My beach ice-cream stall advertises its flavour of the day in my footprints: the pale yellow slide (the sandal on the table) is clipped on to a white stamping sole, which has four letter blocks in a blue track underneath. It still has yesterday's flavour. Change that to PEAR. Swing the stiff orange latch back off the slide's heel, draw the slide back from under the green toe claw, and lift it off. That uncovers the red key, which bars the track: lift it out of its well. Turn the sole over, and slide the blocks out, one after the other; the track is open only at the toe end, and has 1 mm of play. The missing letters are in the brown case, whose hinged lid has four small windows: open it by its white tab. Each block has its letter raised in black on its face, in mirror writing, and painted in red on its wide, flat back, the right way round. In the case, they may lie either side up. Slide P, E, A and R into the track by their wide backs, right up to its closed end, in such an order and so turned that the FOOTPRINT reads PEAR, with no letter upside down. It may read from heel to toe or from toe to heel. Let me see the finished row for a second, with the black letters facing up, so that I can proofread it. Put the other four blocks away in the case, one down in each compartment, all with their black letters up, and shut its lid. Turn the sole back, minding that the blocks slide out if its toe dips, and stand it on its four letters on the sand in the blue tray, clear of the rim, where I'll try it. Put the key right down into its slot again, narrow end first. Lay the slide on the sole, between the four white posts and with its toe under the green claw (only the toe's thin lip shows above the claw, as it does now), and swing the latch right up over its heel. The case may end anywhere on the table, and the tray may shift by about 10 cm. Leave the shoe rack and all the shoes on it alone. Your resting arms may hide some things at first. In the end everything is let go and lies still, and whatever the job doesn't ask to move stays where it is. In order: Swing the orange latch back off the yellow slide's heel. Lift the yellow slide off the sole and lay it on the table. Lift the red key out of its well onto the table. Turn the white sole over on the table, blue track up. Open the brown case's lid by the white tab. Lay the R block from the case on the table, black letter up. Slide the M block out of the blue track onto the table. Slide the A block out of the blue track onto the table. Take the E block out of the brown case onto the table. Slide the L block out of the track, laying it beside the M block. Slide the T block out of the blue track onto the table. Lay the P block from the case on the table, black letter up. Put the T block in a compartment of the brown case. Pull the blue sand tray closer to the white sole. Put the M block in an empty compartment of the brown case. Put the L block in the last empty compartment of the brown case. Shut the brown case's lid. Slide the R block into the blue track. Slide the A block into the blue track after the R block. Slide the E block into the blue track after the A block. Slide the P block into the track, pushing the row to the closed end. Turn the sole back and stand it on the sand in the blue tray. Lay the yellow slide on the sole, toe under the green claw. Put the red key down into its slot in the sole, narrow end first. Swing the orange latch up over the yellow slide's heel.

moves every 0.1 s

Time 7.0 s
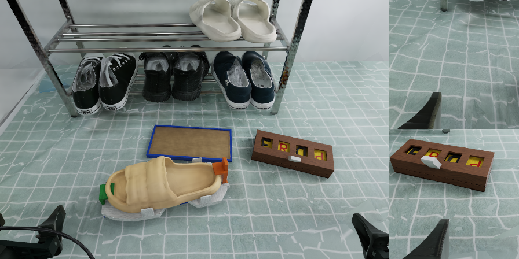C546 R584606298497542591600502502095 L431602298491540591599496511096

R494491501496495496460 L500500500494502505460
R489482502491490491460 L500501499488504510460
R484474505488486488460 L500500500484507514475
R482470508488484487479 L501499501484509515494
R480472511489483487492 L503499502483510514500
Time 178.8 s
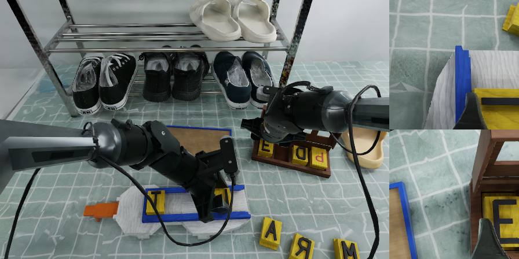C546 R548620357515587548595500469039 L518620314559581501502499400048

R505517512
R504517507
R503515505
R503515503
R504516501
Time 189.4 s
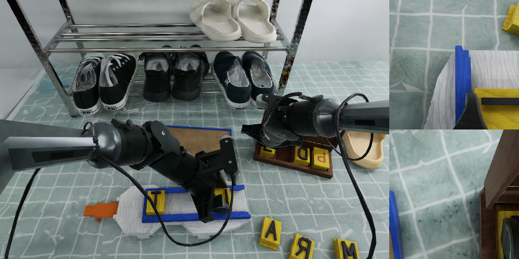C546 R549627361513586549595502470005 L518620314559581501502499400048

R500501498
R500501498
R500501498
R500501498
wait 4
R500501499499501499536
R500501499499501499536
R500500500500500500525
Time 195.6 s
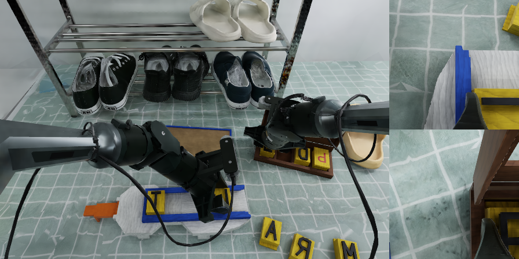C546 R551628359515587547595500469035 L518620314559581501502499400048

R500500500500500500465
R500500500500500500465
R500500500500501500465
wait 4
R500500500500500500509
hold
hold
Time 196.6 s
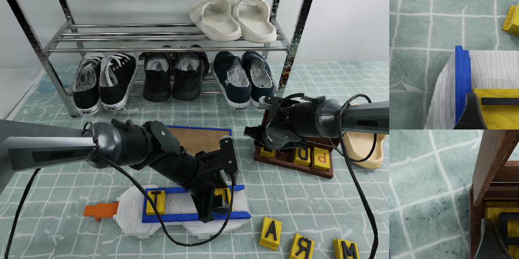C546 R551628359515587547595500469035 L518620314559581501502499400048

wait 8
R500492500
R500485500
R501474500
R502464499
R508466496 L505499500
R514474492 L510498500
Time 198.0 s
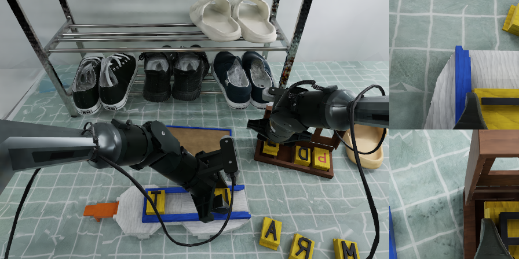C546 R553621358516587546595500468036 L518621314559581501503499400048

R524482486 L516498500
R532487480 L522497500
R533489480 L524496500
R531488482502498501500 L525495500
R531487482502497501500 L526494500
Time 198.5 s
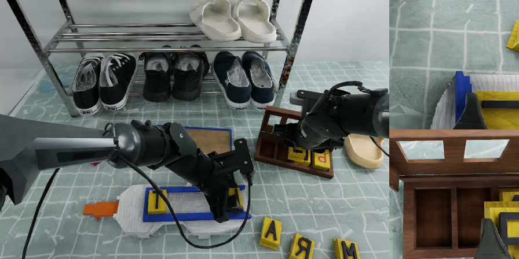C546 R566618350518588544594497467036 L524621315558582501504499400048

R530487482503497501500 L525494500
R527488484503497502500 L524493499
R522489487503497502500 L523492499
R518490490503497502500 L521491499
R514490492503497501500 L518491498
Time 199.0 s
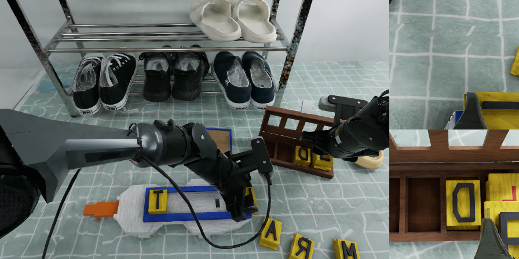C546 R578615342517588544595498468036 L531622315557582501504499400048

R509491495503498501500 L515491498
R503492498503498501500 L515491498
R499493501503498502500 L515491498
R497493502503498502500 L515491498
R497493503503498502500 L515491497
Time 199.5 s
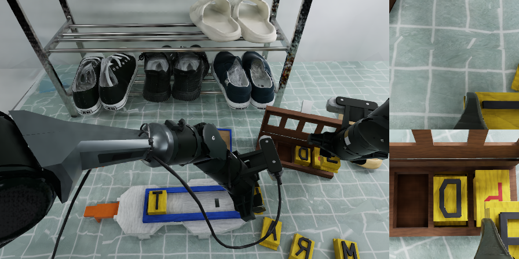C546 R581615340517588544595498468036 L536622315557582501504499400048

R497493503503498501500 L515491497
R497493503504498501500 L515490498501502498500
R497495503503499501500 L513489498501502497500
R498497502 L510488498501501497500
L509486499501501497500
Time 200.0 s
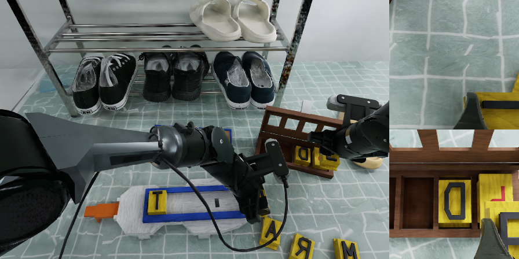C546 R580613341515587546595500469036 L538623315556583500503499400048

L508485500501501497500
L508485500501501497500
L508485500501501497500
L507485500501501497500
L506487499
L503490498
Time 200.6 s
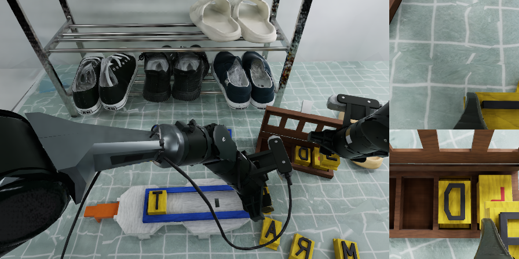C546 R580613341515587546595499470036 L540621315558582502503500400048

L502493499
L501495499
L500498499
hold
hold
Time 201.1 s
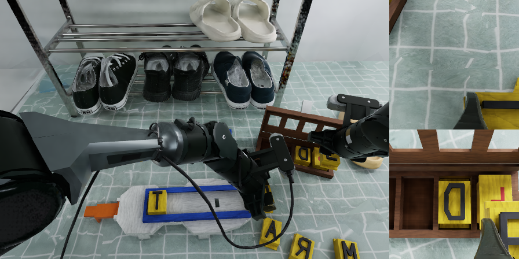C546 R580613341515587546595499469036 L540620315559581502503500400048

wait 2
R513492499500504500490 L500500500500500500490
R525483499500508500490
R530480498500509500490
R532479497499510500490 L515500498
R532480496499511500490 L530500497499499501490
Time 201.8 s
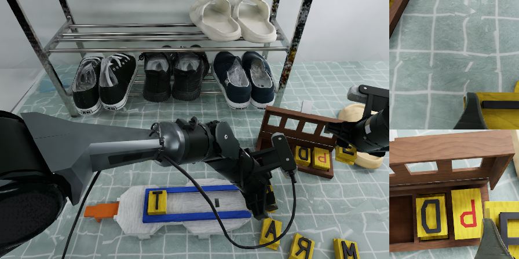C546 R589607341520587546592500460035 L543619315559581502502500400048

R533479496499511500490 L540502495
R532480496499511500490 L542506493498498502490
R531480496499510500490 L541507491499497501490
R530481496498510500490 L541506491499496501490
R520487497498507501490 L542505490500495500490
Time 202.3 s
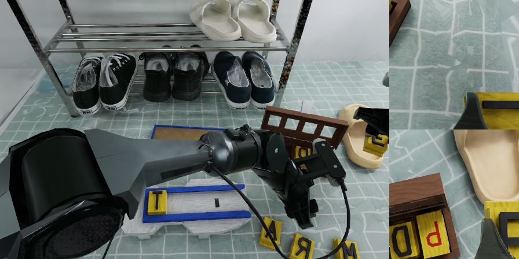C546 R601599340527586543585500448035 L560619311558581502504499400048

R511493497499503501490 L542504490500495499490
R504498497 L541504488500495499490
R502499498 L541503486501495497490
L540502484501494496490
R501500498 L540501482501494495490
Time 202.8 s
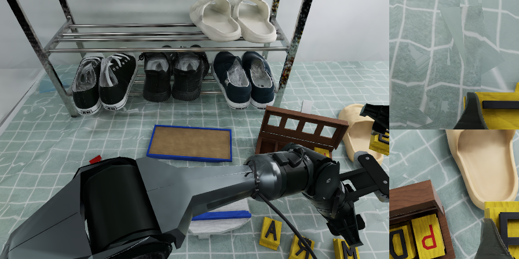C546 R603598340527587542585500447035 L577620303560580505509500400048

L528501490501495496490
L528500489501495495490
L531500488501494494490
L538499483501494493490
L528499487501496494490
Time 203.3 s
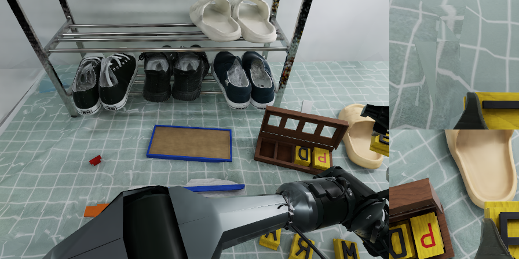C546 R603598339526587542584500446035 L589619296564576510515499401048

L525502487501496494490
L523504489500496494490
L522503491500496494490
L515509494501497496490
L509512499501498497490
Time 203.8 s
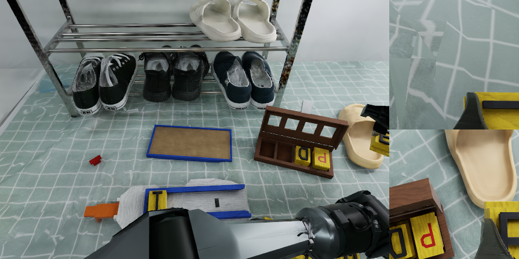C546 R603598339526587542584500446035 L596622291566574512519498402048

L506514503
L504513504
L503513503
L502513504
L502513504
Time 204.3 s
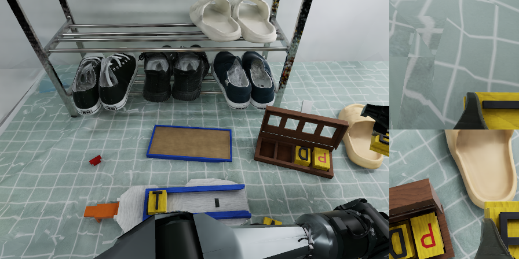C546 R603598339526587542584500446035 L597625291567573513520499402048

L501514504
L501513504
L501510504
L501507504
L501505504
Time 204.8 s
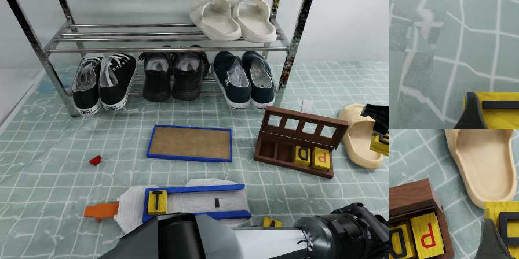C546 R603598339526587542584500446035 L596628291567573513520499402048

L501504504
L501504504
L501504504
L501504504
L500504503
L500502502
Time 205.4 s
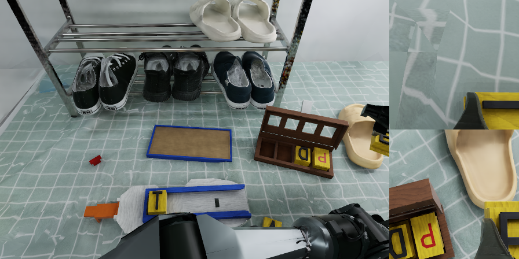C546 R603598339526587542584500446035 L597629292568572513520499402048

hold
hold
hold
hold
L501499500500500500514
L501499500500500500512
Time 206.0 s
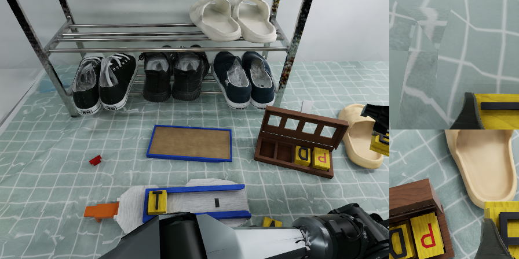C546 R603598339526587542584500446035 L597629292568572513520499402055

L501499500500500500507
hold
hold
hold
hold
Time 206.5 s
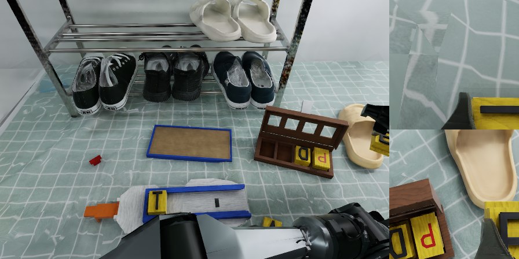C546 R603598339526587542584500446035 L597629292568572513520499402059

hold
L497486498
L495471497
L495460497
L494462499
L493470500
